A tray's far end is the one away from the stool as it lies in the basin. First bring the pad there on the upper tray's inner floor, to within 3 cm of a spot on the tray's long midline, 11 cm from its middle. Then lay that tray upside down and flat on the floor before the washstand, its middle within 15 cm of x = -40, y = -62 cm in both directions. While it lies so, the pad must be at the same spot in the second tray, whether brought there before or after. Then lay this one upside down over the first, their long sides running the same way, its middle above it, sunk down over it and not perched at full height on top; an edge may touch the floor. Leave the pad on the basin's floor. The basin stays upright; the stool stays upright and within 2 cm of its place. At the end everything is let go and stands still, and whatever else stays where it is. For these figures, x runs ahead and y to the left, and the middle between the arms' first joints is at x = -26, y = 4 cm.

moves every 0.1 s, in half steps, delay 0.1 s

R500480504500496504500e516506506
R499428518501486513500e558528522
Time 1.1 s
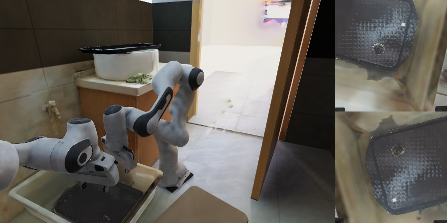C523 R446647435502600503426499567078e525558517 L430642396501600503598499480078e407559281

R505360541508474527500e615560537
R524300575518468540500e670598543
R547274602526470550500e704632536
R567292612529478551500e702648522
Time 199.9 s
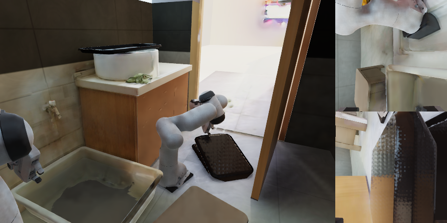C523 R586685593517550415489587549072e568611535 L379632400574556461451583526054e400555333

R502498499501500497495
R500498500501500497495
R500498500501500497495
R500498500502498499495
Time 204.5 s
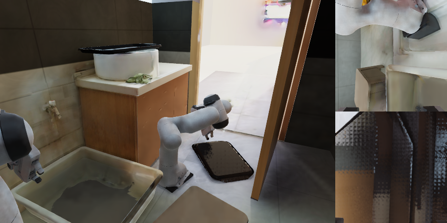C523 R586705598516573433483569571077e573616527 L379632400574556461451583526054e400555333

R493528479505508502500e519532470
R495520474505508502500
R497514473505508502500
R494510481505508502500
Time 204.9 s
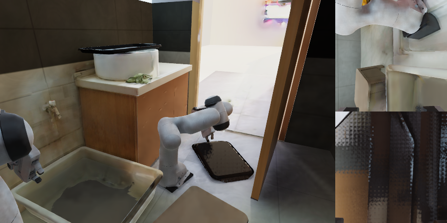C523 R587707595516573433483569571077e574617525 L379632400574556461451583526054e400555333

R493510484505506502500
R492508486505506502500
R491510484504506500500
R493510479504506500500
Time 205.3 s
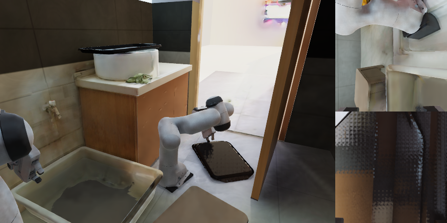C523 R587707594516573434483568571077e575617522 L379632400574556461451583526054e400555333

R493510475504508500500
R495510474503508501500
R494510476503508501500
R494512481503506501500
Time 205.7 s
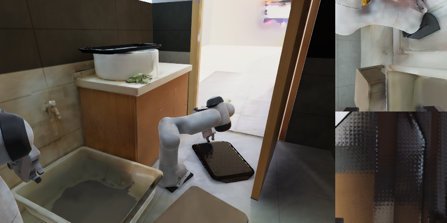C523 R587707592515574434483568572077e576616521 L379632400574556461451583526054e400555333

R493512485502506499500
R494512487502506499500
R494512487502506499500
R494512487502506499500
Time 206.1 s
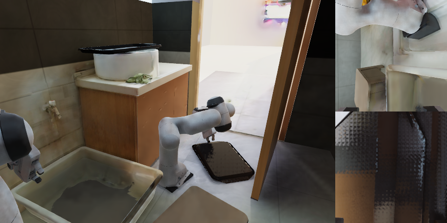C523 R587707592515574434483567572077e576616520 L379632400574556461451583526054e400555333

R494512487502506499500
R493512490
R495512494
R495512498
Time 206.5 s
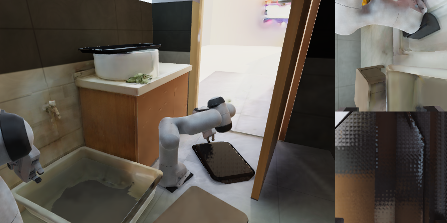C523 R587707590515574435485567573077e577616518 L379632400574556461451583526054e400555333

R496512500
R496512500
R496512500
R496512500
R496512500
R496512500
R496512500
R496512500
R494494507
R491478515
R493442514507500506500
R493406514514500507500
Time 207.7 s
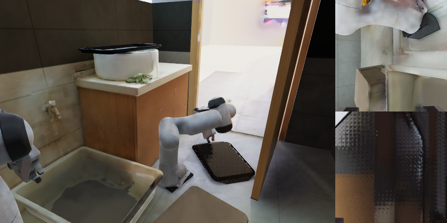C523 R587706590515575436485566574077e577616516 L379632400574556461451583526054e400555333

R495378504521500508500
R498362490526500510500
R497392484518500507500
R493428485510498507500
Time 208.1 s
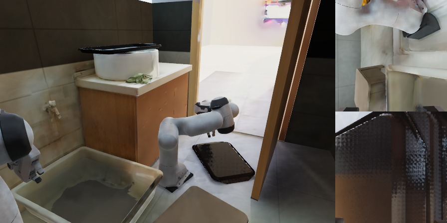C523 R588692591512583446486555582077e578613509 L379632400574556461451583526054e400555333

R489464494502496504500
R485482505498494505500
R483484512495494504500
R488482512497496503500
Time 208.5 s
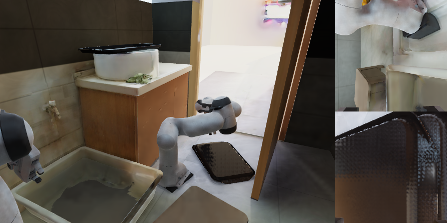C523 R587689589511585448485553583077e578610503 L379632400574556461451583526054e400555333

R494482511
R500482509
R505486506
R508492503
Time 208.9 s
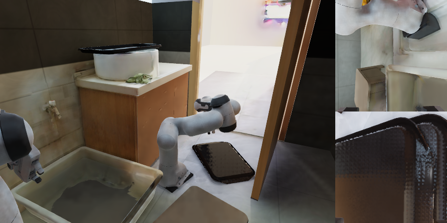C523 R585687590512584447483554582077e578608505 L379632400574556461451583526054e400555333

R508500503
R505504502
R501508502
R497508503
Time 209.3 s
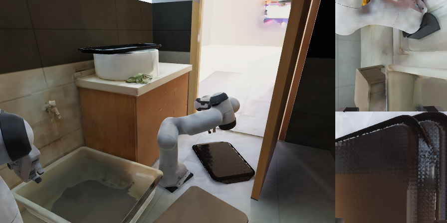C523 R587686590513584446483555582077e577606505 L379632400574556461451583526054e400555333

R495506504
R495504504
R495504502
R496504502
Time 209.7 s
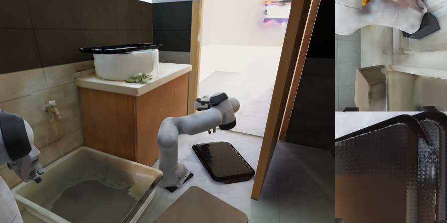C523 R587686590513584446483555582077e577606506 L379632400574556461451583526054e400555333

R496504502
R498502501
hold
hold
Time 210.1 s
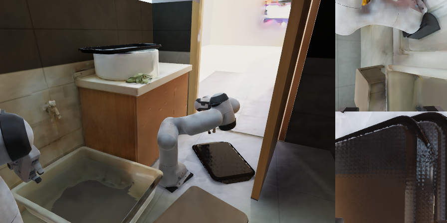C523 R586687590511584447483554582077e577607506 L379632400574556461451583526054e400555333

hold
R499496498
R501498497
R500498496
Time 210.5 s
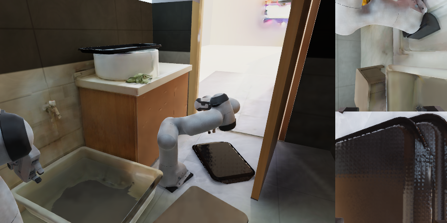C523 R586687591511584447483554583077e577607505 L379632400574556461451583526054e400555333

R507500490499502498500e501498493
R518500477504508498500e499488474
R536500458511518495500e497474449
R555502432518530492500e491456416
R568504402526542490500e479434384
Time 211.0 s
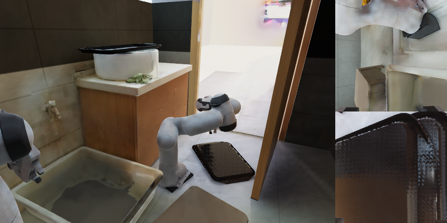C523 R591687588508586449489551585077e577606500 L379632400574556461451583526054e400555333

R573504369529552487500e460410360
R573504339529560483500e437388349
R567508311528568479500e412374347
R552514291525576478500e388364357
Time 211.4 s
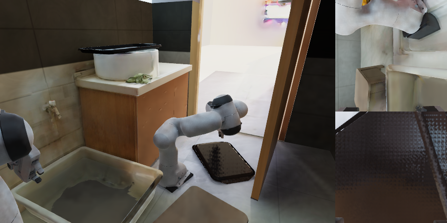C523 R605689570497594465518535592077e573600480 L379632400574556461451583526054e400555333

R534518277523584479500e369362372
R516522270522588479500e353362395
R497524267520592480500e345368422
R480524273518592481500e344374449
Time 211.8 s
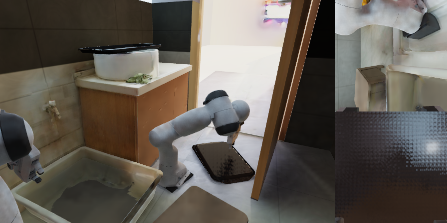C523 R613692535493599486564515575077e555585458 L379632400574556461451583526054e400555333

R464524282514592483500e350382477
R452522298511588484500e361394503
R445520323508580488500e378404521
R442516351504570489500e400418536
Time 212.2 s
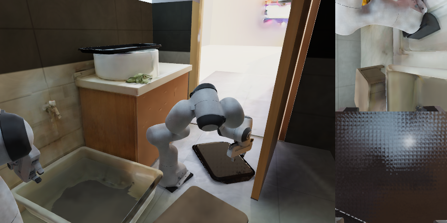C523 R611694509496600498589504546077e539576450 L379632400574556461451583526054e400555333

R446512384502556490500e424430545
R454508422499540492500e449444547
R464506455496524495500e470456546
R472504477493514499500
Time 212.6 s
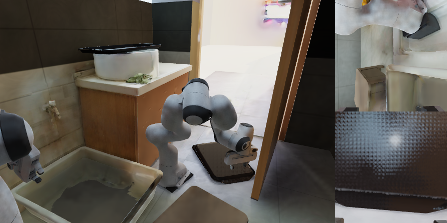C523 R607695495500600503597499524077e529571450 L379632400574556461451583526054e400555333

R477504488494508501500
R480504489494504501500
R483504490493504499500
R483504490493502499500
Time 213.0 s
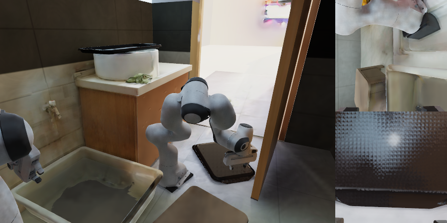C523 R606695495500600503598500522077e528569451 L379632400574556461451583526054e400555333

R484504488493502499500
R489502485493502499500
R496500486493500499500
R500498491
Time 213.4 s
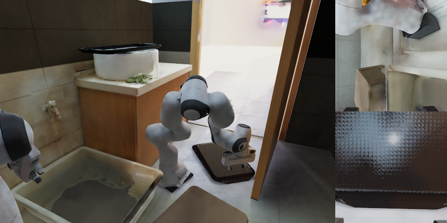C523 R604696494500600501598500521077e528567454 L379632400574556461451583526054e400555333

R503498497
hold
hold
R502502504
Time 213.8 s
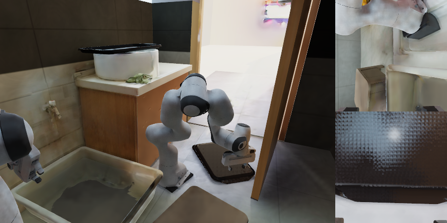C523 R604695493500600498598500521077e528566456 L379632400574556461451583526054e400555333

hold
R502502504
R502502504
R502502504
R502502504
R502502504
R503532501
R503560497
R505562496
R510574493
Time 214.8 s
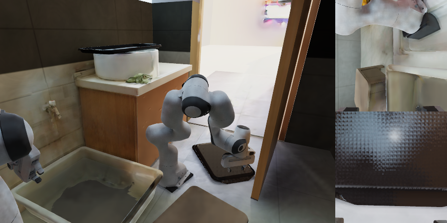C523 R603701493499600499598501520077e531568455 L379632400574556461451583526054e400555333

R516578493
R520564491
R521558493
R524548494
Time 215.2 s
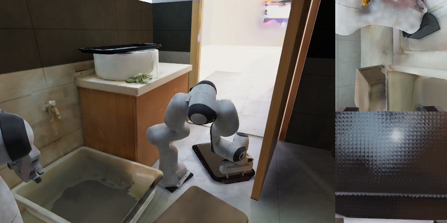C523 R602711492498600500598502520077e538574451 L379632400574556461451583526054e400555333

R522532501
R519520509499496494500
R518508516498496495500
R516502517498496495500
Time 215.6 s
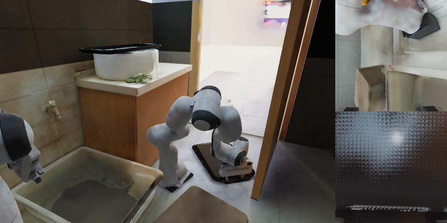C523 R602716494497600502598502521077e542578449 L379632400574556461451583526054e400555333

R516500517497498493500
R513500520497498493500
R511500524498496495500
R510500526498496495500
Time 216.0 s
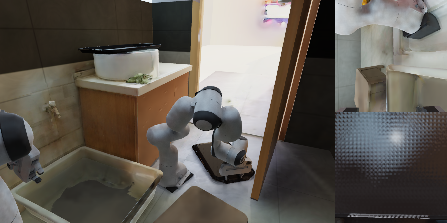C523 R602715496498600501598502520077e543579450 L379632400574556461451583526054e400555333

R509500525498498495500
R507500525
R505500526
R503502523
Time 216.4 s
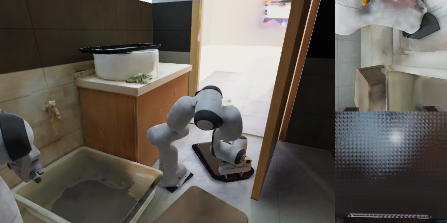C523 R602715498498600501598502520077e544579451 L379632400574556461451583526054e400555333

R504502518
R504502514
R505502511
R504502509
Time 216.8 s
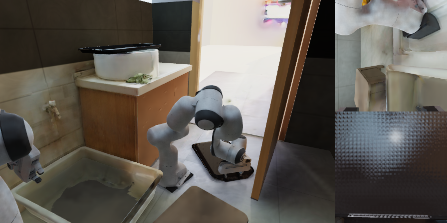C523 R602715499498600501598501520077e544579452 L379632400574556461451583526054e400555333

R504502509
R504502509
R504502509
R504502509
R504502509
R504502509
R504502509
R503502507
R503502507
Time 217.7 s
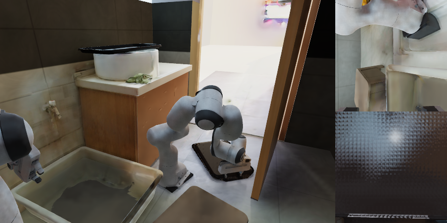C523 R603715500499600500598501521077e544579452 L379632400574556461451583526054e400555333

R503502507
R503502507
R503502507
R503502507
R503502507
R503502507
R503502507
R503500512
R502498514
R500494520
R499492522
R498490525
R496488526
R496490519
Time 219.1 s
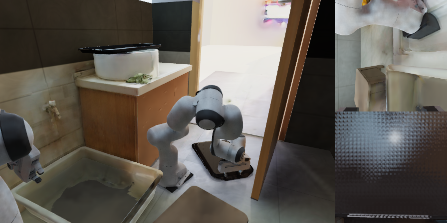C523 R603715503500600501598500521077e545578452 L379632400574556461451583526054e400555333

R496490519
R495488518
R496490515
R496490511
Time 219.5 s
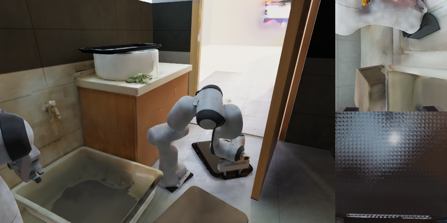C523 R602714505500600501598500521077e545578453 L379632400574556461451583526054e400555333

R496492506
R495492504
R497492503
R497492503
R496492502
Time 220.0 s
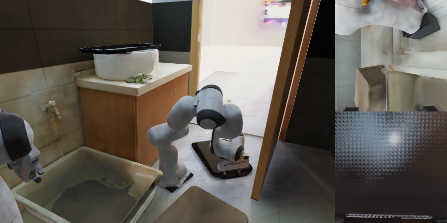C523 R602714506500600501598500521077e545578453 L379632400574556461451583526054e400555333

R497494499
R498496495
R499496492
R499496492
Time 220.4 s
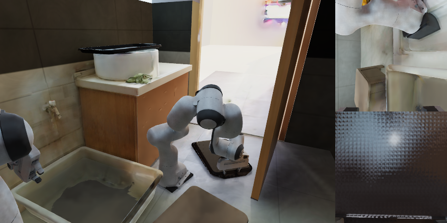C523 R602714507500600501598500521077e545578453 L379632400574556461451583526054e400555333

R499496492
R499496492
R499498492
R500498491
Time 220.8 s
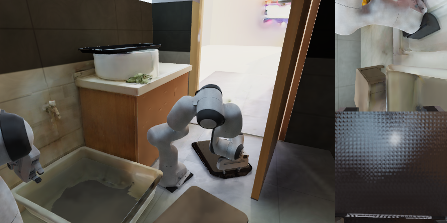C523 R601713506500600500598500521077e545578454 L379632400574556461451583526054e400555333

R503498492
R505498496
R504500498
hold
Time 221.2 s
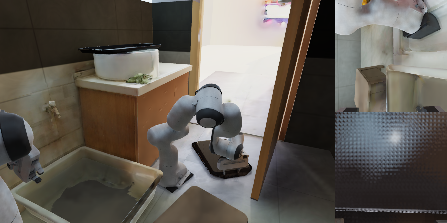C523 R602713505500600500598500521077e544577454 L379632400574556461451583526054e400555333

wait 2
R503476497
R504452489
R501410493
R495380498
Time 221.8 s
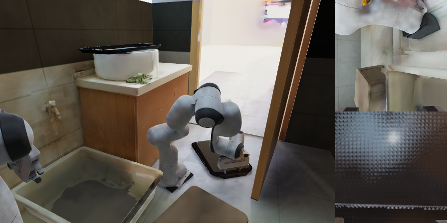C523 R603708506501600501598498521077e541574454 L379632400574556461451583526054e400555333

R488404499
R485442496495498502500
R482482495495500504500
R487498499501500506500
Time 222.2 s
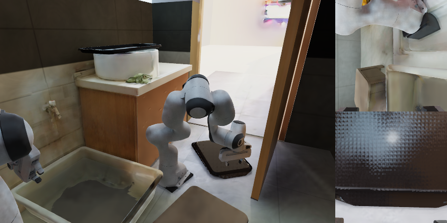C523 R603696505503600498597498522077e532567457 L379632400574556461451583526054e400555333

R495500502504502505500
R497500503504502505500
hold
R504498505503498503500e504502498
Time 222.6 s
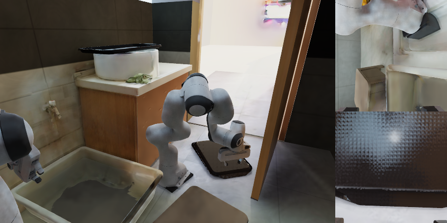C523 R602696505501600499598500522077e531566459 L379632400574556461451583526054e400555333

R512496517499492503500e511506500
R522494534496482502500e524512500
R537490558493472503500e543520503
R552486586490460502500e563530505
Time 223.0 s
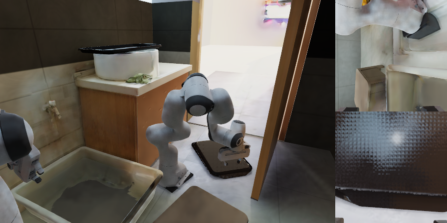C523 R602696507499600498596501529077e533566460 L379632400574556461451583526054e400555333

R561482613487450506500e582544507
R565482635487442506500e600558508
R564484653486438508500e613570513
R559490666484434509500e624584524
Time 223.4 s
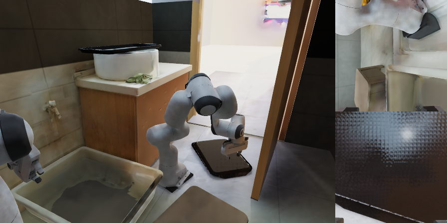C523 R608692524499599488584508553077e542569466 L379632400574556461451583526054e400555333

R550496677481430511500e632594540
R538504684479428512500e636604560
R525512688476430515500e635612582
R509522688474432516500e628618605
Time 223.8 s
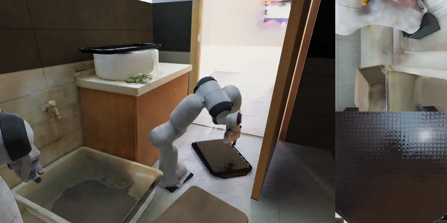C523 R610687551500597475558521579077e556577476 L379632400574556461451583526054e400555333

R495530686471434517500e615622626
R479538680468436516500e598626642
R464546669466440517500e580626655
R452550657463444516500e558626660
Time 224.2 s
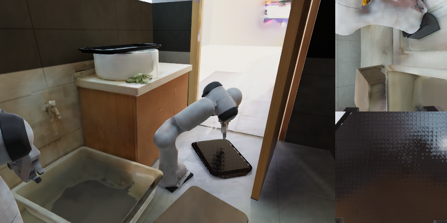C523 R602687580503591458521541589077e569590498 L379632400574556461451583526054e400555333

R444554641463450516500e538622660
R442554624463456514500e521616655
R442554607464462512500e505610644
R449552588466468508500e494600630
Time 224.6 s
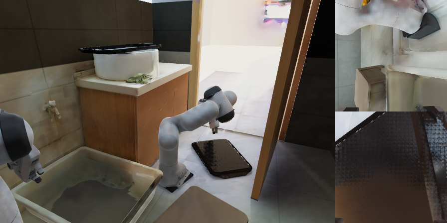C523 R590690596508583445498556583077e571600516 L379632400574556461451583526054e400555333

R457550571472474506500e489588608
R471546552477480503500e488576586
R491540535483488501500e492560561
R509534520490494498500e497548537
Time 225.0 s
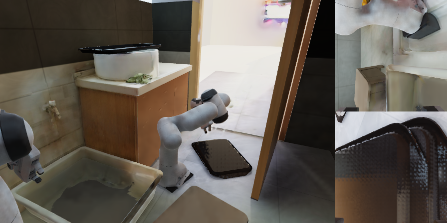C523 R580693605512576436484565574077e570607529 L379632400574556461451583526054e400555333

R520530511494500496500
R525528506497502493500
R525528506497502493500
R520528506497500493500
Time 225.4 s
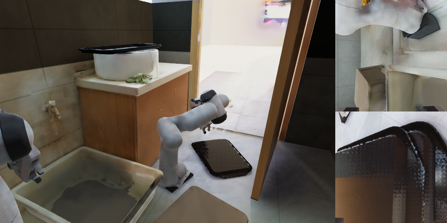C523 R581693606511575435483566573077e569609531 L379632400574556461451583526054e400555333

R518528507497500493500
R514526507
R508520508
R502510505
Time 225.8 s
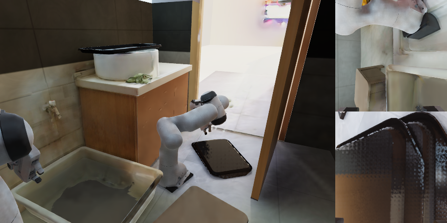C523 R583697606513574434484567572077e570612532 L379632400574556461451583526054e400555333

R502500504
R501492502
R502490499
R501492497
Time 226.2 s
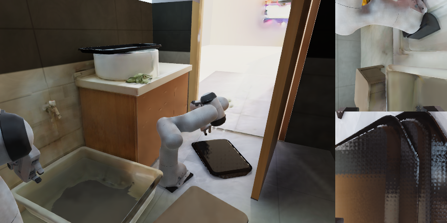C523 R583698607513574434484567572077e570614533 L379632400574556461451583526054e400555333

R499492498
R499492498
R499492498
R498494496
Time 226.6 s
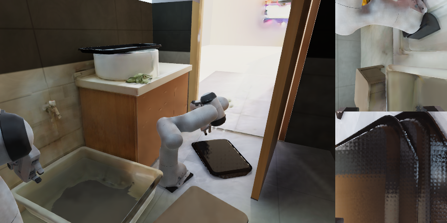C523 R583697607513574434485567573077e569613533 L379632400574556461451583526054e400555333

R498494496
R498498496
R498500495
R496500495
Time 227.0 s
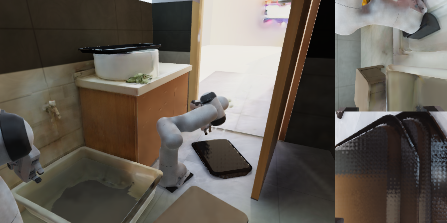C523 R583696607514574434485567573077e569613533 L379632400574556461451583526054e400555333

R496502495
R496502495
R498500496
hold
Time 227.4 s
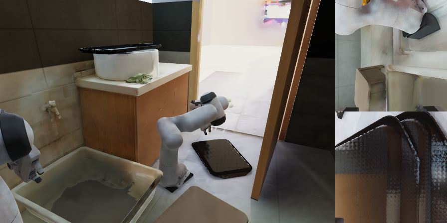C523 R583697607514574434485567572077e569613533 L379632400574556461451583526054e400555333

hold
hold
hold
hold
